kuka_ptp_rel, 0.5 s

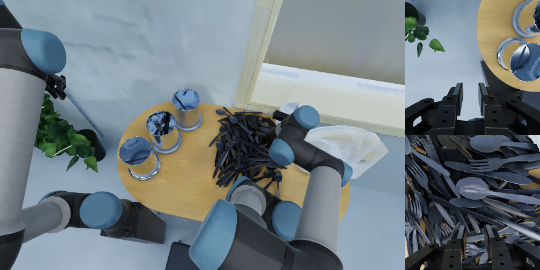R joints -212 -118 145 -117 -77 -19, 313 -282 134, 13 19 -97, -21 -96 -21, 22. L joints -181 -113 94 -70 -90 10, 300 439 441, -2 0 -100, -18 -98 0, 20. Camera -109 -30 975, 48 2 -88, 5 -100 1

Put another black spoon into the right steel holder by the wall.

R: PTP_REL {A1 -8.61, A2 -10.05, A3 6.25, A4 10.26, A5 -10.64, A6 -11.88}
